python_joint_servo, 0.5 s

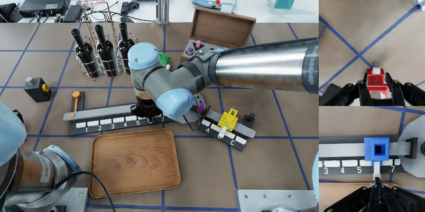R joints 126 -71 112 -132 -91 27, 359 48 62, 0 0 -100, 16 -99 0, 0. L joints -36 -72 -155 -28 88 185, 290 532 72, 17 20 -97, -76 65 0, 45. Camera 4 6 702, 54 1 -84, 1 -100 -1
right.servo_j([2.203, -1.233, 1.947, -2.305, -1.596, 0.468])
right.gripper.move(0.000)
left.servo_j([-0.635, -1.258, -2.706, -0.484, 1.540, 3.223])
left.gripper.move(0.045)

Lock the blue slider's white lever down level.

right.servo_j([2.203, -1.255, 1.933, -2.264, -1.595, 0.466])
right.gripper.move(0.040)
left.gripper.move(0.044)
